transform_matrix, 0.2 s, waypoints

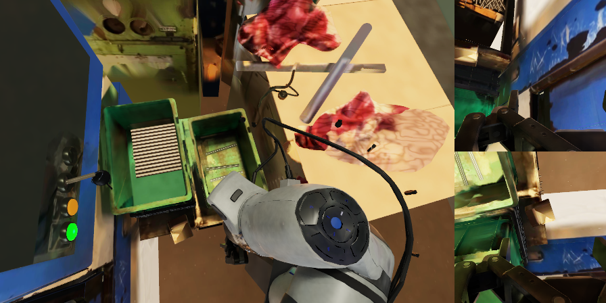R 304 -372 317, 21 6 -98, -30 95 -1, 88. L 357 -8 248, 54 -35 -77, 54 84 0, 88. Camera 347 -365 857, -1 -30 -95, -96 -28 10
right matrix: -0.929 -0.304 0.211 0.304 -0.298 0.953 0.060 -0.372 -0.220 -0.007 -0.976 0.317; gripper: 0.088
left matrix: -0.646 0.543 0.536 0.357 0.414 0.840 -0.351 -0.008 -0.641 -0.005 -0.767 0.248; gripper: 0.088

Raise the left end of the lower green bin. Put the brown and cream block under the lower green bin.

right matrix: -0.922 -0.360 0.144 0.295 -0.359 0.933 0.036 -0.398 -0.147 -0.019 -0.989 0.310
left matrix: -0.611 0.597 0.520 0.364 0.453 0.802 -0.389 -0.049 -0.650 -0.002 -0.760 0.227
